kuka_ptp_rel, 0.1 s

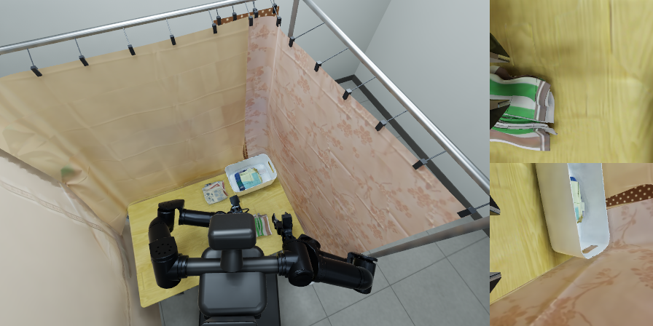R joints 29 -68 37 -128 -48 -9 -46, 299 -249 152, 85 8 -53, 9 -100 0, 59. L joints -51 25 -100 -109 140 -18 63, 275 -61 93, 7 -25 -97, 27 -93 26, 40. Camera -88 -40 1470, 49 -1 -87, -2 -100 0

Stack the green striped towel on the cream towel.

R: GRIP(60.1)
L: PTP_REL {A1 -0.10, A2 -0.33, A3 -0.29, A4 0.46, A5 0.07, A6 0.85, A7 -0.24}
L: GRIP(40.2)
